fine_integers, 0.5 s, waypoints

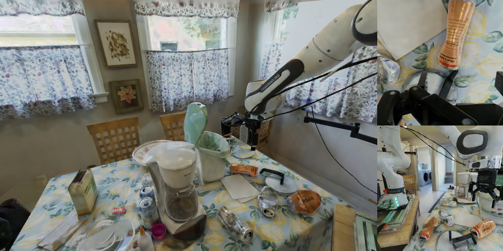R 504 -318 190, -2 0 -100, 50 -87 -1, 88. Camera 230 476 639, 63 -69 -36, -75 -65 -6
50417,-31788,18998,-30293,-8059,217,8759

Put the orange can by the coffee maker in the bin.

50806,-32240,18899,-30514,-7386,24,8759
